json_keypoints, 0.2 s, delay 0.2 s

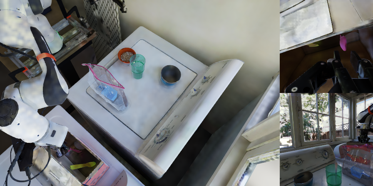R 687 -333 187, 11 3 -99, -95 28 -10, 22. Camera 1019 -249 984, -30 33 -89, 74 67 0
{"arm": {"points": [673.1, -336.3, 306.4, 706.7, -339.0, 189.4, 667.0, -327.3, 185.1]}}

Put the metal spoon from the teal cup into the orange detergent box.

{"arm": {"points": [678.2, -333.4, 301.1, 714.5, -337.7, 184.7, 672.8, -325.3, 179.5]}}
